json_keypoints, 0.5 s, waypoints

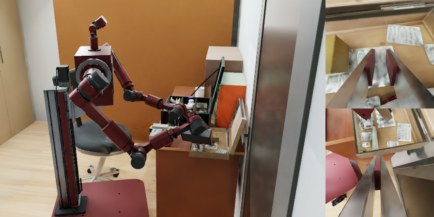R 549 -241 91, 27 49 -83, 87 -49 0, 0. L 672 -83 25, 61 -31 -73, -46 -89 -1, 18. Camera 129 -1766 887, 13 93 -34, 99 -14 0
{"right": {"points": [516.0, -298.9, 190.8, 540.1, -235.8, 91.1, 557.5, -245.6, 91.1]}, "left": {"points": [598.8, -45.4, 112.6, 663.1, -99.5, 24.9, 680.4, -66.1, 25.1]}}

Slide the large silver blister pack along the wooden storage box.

{"right": {"points": [516.1, -298.9, 190.9, 540.3, -235.8, 91.2, 557.7, -245.6, 91.2]}, "left": {"points": [593.3, -48.0, 129.7, 656.8, -103.1, 42.0, 675.0, -69.2, 42.3]}}
